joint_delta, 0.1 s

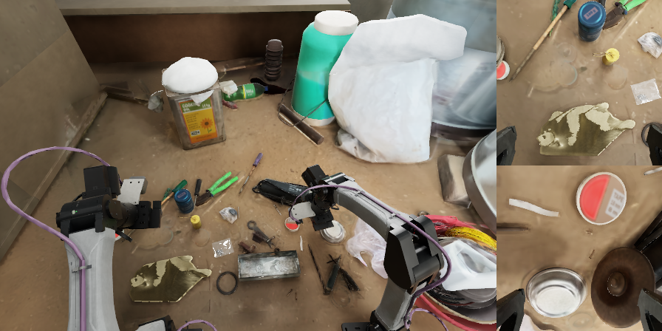R joints 22 108 85 -60 2 -80, 354 -173 121, 13 1 -99, 97 21 13, 79. L joints 14 74 91 -79 7 12, 273 358 320, 48 0 -88, 0 -100 0, 90. Camera -61 72 916, 64 -2 -77, -3 -100 -1

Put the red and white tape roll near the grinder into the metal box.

R530563548485519403499
